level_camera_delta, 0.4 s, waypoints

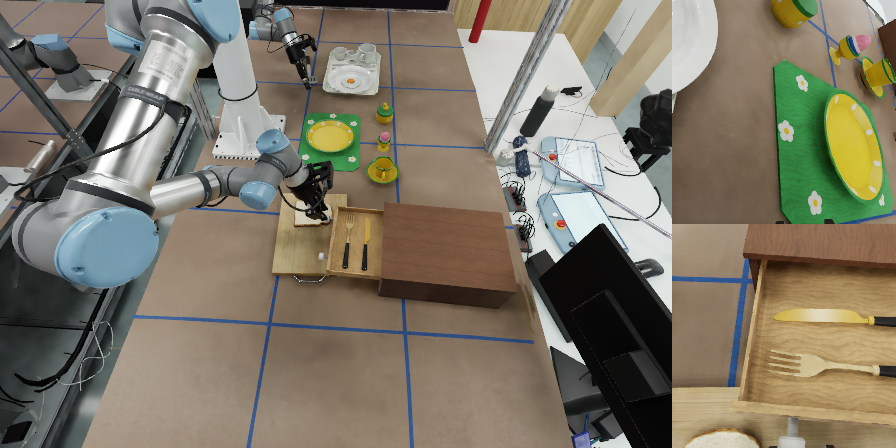R -36 860 636, 40 92 -3, -3 -2 -100, 36. L -123 910 1374, 35 63 -69, -9 -71 -69, 32. Camera 1003, 0 82 57, 100 0 0

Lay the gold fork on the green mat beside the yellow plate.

R533469445482428522500 L491500666530563470509
